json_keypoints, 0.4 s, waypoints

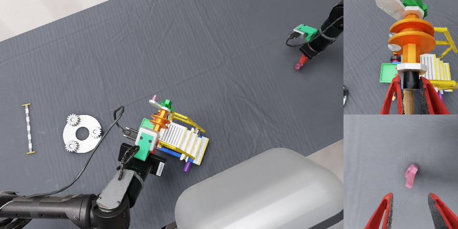R 371 -539 82, -10 4 -99, 19 -98 -6, 38. L 317 77 265, 48 -52 -71, -73 -68 0, 16. Camera 217 68 923, 21 -10 -97, -44 -90 0
{"right": {"points": [383.8, -543.2, 201.4, 365.8, -510.3, 83.8, 376.8, -567.5, 80.5]}, "left": {"points": [259.0, 139.0, 349.5, 303.9, 64.9, 264.5, 330.0, 89.4, 264.6]}}

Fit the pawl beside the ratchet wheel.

{"right": {"points": [385.8, -544.5, 202.4, 387.1, -512.4, 83.0, 360.5, -565.8, 83.2]}, "left": {"points": [259.0, 138.9, 349.6, 309.6, 70.4, 264.5, 324.2, 84.0, 264.6]}}
